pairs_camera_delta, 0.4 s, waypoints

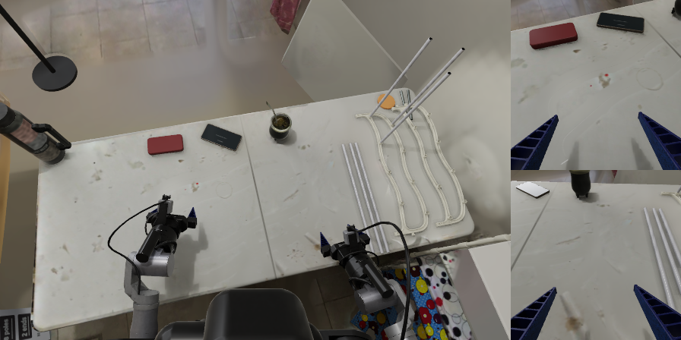R 287 217 1103, -25 -54 80, 96 -25 13, 103. L -279 136 1114, 8 -50 86, 99 11 -2, 103. Camera 1216, 5 -36 -93

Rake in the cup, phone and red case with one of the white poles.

R: position x=+110 y=+53 z=+44 rotation rx=+5.0 ry=+0.3 rz=+5.7 grip=-44
